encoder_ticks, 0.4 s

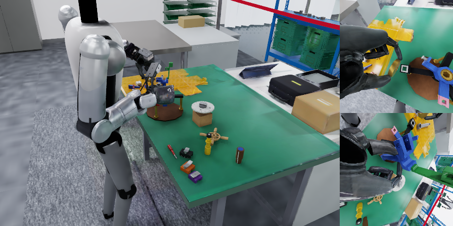R joints 8 -2 27 -106 21 -11 14, 344 -76 202, 40 85 -34, 91 -42 2, 16, tips 64 135 59, 40 128 141, 26 99 68, 2 107 71, -20 113 68. L joints -18 29 -26 -104 -1 -33 36, 368 179 161, -15 -55 -82, -97 24 2, 47, tips 55 -120 98, 4 -143 151, -8 -97 68, -29 -99 69, -49 -97 67. Camera -161 -1176 768, 38 77 -51, 90 -44 0
2143,2022,2360,838,2291,1923,2203,16,64,135,59,40,128,141,26,99,68,2,107,71,-20,113,68,1844,2381,1747,863,2037,1677,2463,47,55,-120,98,4,-143,151,-8,-97,68,-29,-99,69,-49,-97,67

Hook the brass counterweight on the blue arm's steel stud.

2143,2022,2360,838,2291,1923,2203,0,64,135,60,40,128,141,26,99,68,2,107,71,-20,113,68,1711,2317,1702,971,2041,1616,2439,0,55,-120,98,4,-142,151,-8,-97,68,-29,-99,69,-49,-97,67
